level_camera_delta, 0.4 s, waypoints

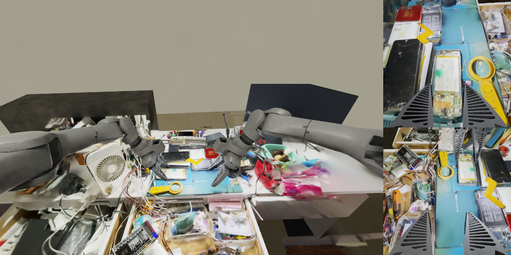R 94 585 483, -48 88 -1, -2 0 100, 83. L -140 643 557, 45 89 6, 4 5 -100, 71. Base. Camera 666, 0 54 84, 100 1 0

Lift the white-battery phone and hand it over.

R499501500501500501501 L500502500501500500501 B500500500
